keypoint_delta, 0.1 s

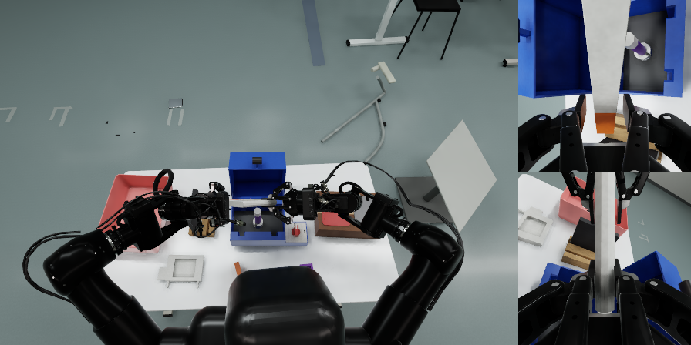R 13 862 373, -89 42 19, -2 -45 89, 19. L -118 883 383, 32 84 43, 2 45 -89, 42. Camera 1157, -1 87 49, 100 1 0

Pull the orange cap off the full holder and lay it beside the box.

R500500500500492517500508483 L500503501500499504500504496
